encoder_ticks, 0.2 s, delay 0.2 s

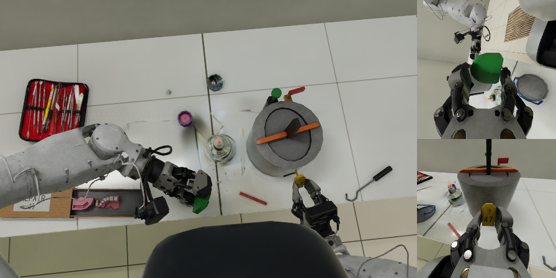R joints -86 -11 13 -124 -20 43 -62, 276 -251 105, 98 20 -9, 20 -98 1, 28. L joints -19 -56 48 -97 87 9 56, 267 18 185, -48 -81 -35, -28 51 -81, 62. Camera 188 6 993, 26 -3 -97, -10 -100 0
1071,1919,2195,632,1825,2542,1342,28,1835,1415,2591,942,3043,2154,2691,62

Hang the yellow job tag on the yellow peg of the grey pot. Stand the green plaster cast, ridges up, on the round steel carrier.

1069,1792,2213,808,1794,2483,1198,17,1835,1415,2591,942,3043,2154,2691,52
